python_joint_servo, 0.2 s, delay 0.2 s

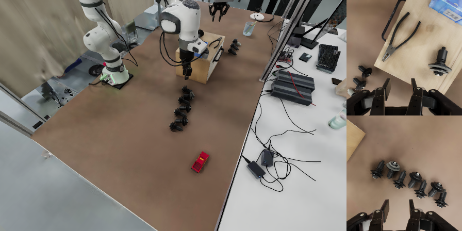R joints -3 3 6 -120 -2 123 -36, 554 -502 254, 1 -3 -100, 65 -76 3, 41. L joints -32 30 -16 -74 7 102 12, 518 48 329, -1 -2 -100, -85 -52 2, 42. Camera 845 -1142 858, -29 49 -82, 87 49 -2
right.servo_j([-0.058, 0.057, 0.109, -2.092, -0.038, 2.144, -0.626])
right.gripper.move(0.041)
left.servo_j([-0.550, 0.515, -0.282, -1.286, 0.130, 1.784, 0.217])
left.gripper.move(0.042)

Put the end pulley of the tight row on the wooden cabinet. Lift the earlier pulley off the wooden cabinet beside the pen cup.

right.servo_j([-0.173, 0.274, -0.005, -1.981, 0.002, 2.245, -0.543])
right.gripper.move(0.042)
left.servo_j([-0.668, 0.586, -0.338, -1.134, 0.197, 1.678, 0.354])
